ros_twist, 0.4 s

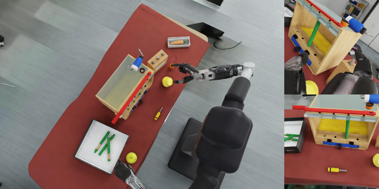R 329 -264 205, 86 49 -17, 51 -73 46, 83, tips 20 -14 139, 25 92 144, 4 36 87, -12 31 84, -31 30 83. L 384 318 127, 32 -38 -87, 90 -16 40, 26, tips 14 20 140, 13 70 146, 15 37 84, 30 31 80, 47 27 75. Camera 324 192 1409, 10 -21 -97, -91 -42 0

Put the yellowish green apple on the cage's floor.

right_twist: {linear: {x: 0.000, y: 0.000, z: 0.000}, angular: {x: 0.00, y: 0.00, z: 0.00}}
right_gripper: {position: 0.088}
right_thumb: {thumb_x: 0.000, thumb_y: 0.000, thumb_z: 0.000}
right_index: {index_x: 0.000, index_y: 0.000, index_z: 0.000}
right_middle: {middle_x: 0.000, middle_y: 0.000, middle_z: 0.000}
right_ring: {ring_x: 0.000, ring_y: 0.000, ring_z: 0.000}
right_little: {little_x: 0.000, little_y: 0.000, little_z: 0.000}
left_twist: {linear: {x: -0.132, y: 0.003, z: 0.001}, angular: {x: 0.96, y: -0.61, z: -0.47}}
left_gripper: {position: 0.034}
left_thumb: {thumb_x: 0.000, thumb_y: 0.000, thumb_z: 0.000}
left_index: {index_x: 0.000, index_y: 0.002, index_z: 0.000}
left_middle: {middle_x: 0.000, middle_y: 0.000, middle_z: 0.000}
left_ring: {ring_x: 0.000, ring_y: 0.000, ring_z: 0.000}
left_little: {little_x: 0.000, little_y: 0.000, little_z: 0.000}
